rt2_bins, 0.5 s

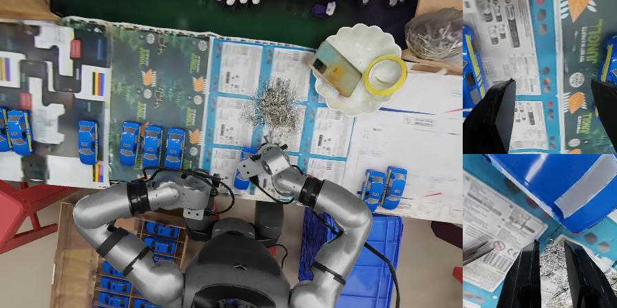R 243 -62 14, -1 -1 -100, 80 60 -1, 19. L 167 104 80, -2 0 -100, 8 100 0, 60. Camera 363 53 804, -18 -2 -98, 12 -99 0

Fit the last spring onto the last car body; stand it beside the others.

0 128 128 126 128 128 128 192 126 123 123 127 127 127 59
